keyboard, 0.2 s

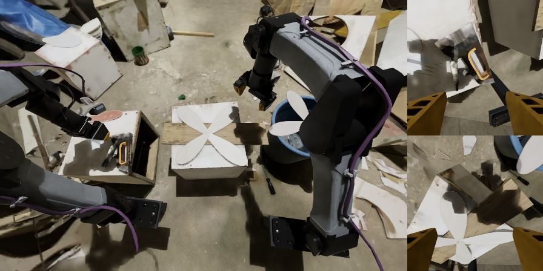R 145 473 345, -4 100 -5, 68 -2 -73, 85. L -406 475 214, 24 96 -12, 94 -26 -22, 68. Camera 600, -6 92 40, 100 6 0

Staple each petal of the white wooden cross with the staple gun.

L> s1 x1
